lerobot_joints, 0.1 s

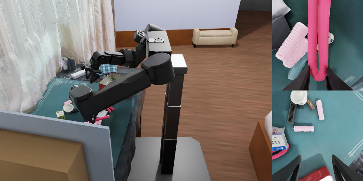R joints -24 36 29 -113 -37 -1 88, 527 -202 149, 41 14 -90, 58 -80 14, 57. L joints 74 -24 -102 83 49 -77 -58, 475 133 78, -16 16 -97, -62 75 22, 26. Torso joints 80. Base. Camera 233 1224 1035, -1 -83 -56, -100 1 0
{"right_j1.pos": -24.0, "right_j2.pos": 36.1, "right_j3.pos": 28.8, "right_j4.pos": -113.3, "right_j5.pos": -37.3, "right_j6.pos": -0.6, "right_j7.pos": 87.9, "right_grip.pos": 57, "left_j1.pos": 74.2, "left_j2.pos": -24.2, "left_j3.pos": -101.8, "left_j4.pos": 83.0, "left_j5.pos": 49.5, "left_j6.pos": -76.8, "left_j7.pos": -57.9, "left_grip.pos": 26, "t1.pos": 80.0, "forward.pos": 0.0, "left.pos": 0.0, "turn_left.pos": 0.0}

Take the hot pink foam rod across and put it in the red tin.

{"right_j1.pos": -28.2, "right_j2.pos": 38.6, "right_j3.pos": 35.0, "right_j4.pos": -115.9, "right_j5.pos": -50.9, "right_j6.pos": -10.6, "right_j7.pos": 89.4, "right_grip.pos": 58, "left_j1.pos": 75.9, "left_j2.pos": -27.4, "left_j3.pos": -96.2, "left_j4.pos": 91.0, "left_j5.pos": 40.4, "left_j6.pos": -75.9, "left_j7.pos": -52.4, "left_grip.pos": 0, "t1.pos": 80.0, "forward.pos": 0.0, "left.pos": 0.0, "turn_left.pos": 0.0}
